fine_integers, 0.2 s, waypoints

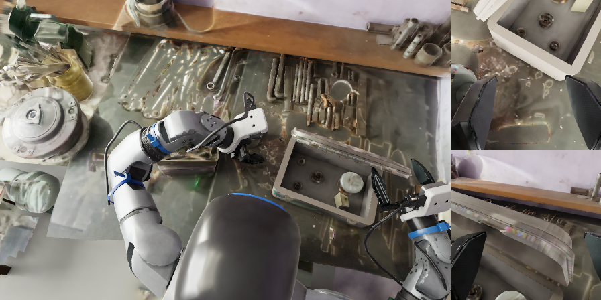R 313 -250 179, 88 48 -1, 48 -88 4, 82. L 294 28 146, 31 -67 -68, -90 -44 3, 55. Camera -10 17 740, 42 12 -90, 29 -96 0
31334,-25022,17915,-19546,-5413,-19541,8180,29398,2755,14583,21551,-13202,9203,5484

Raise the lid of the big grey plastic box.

37085,-25079,19903,-17104,-5358,-20708,8180,30113,208,14342,22321,-16265,6047,4956
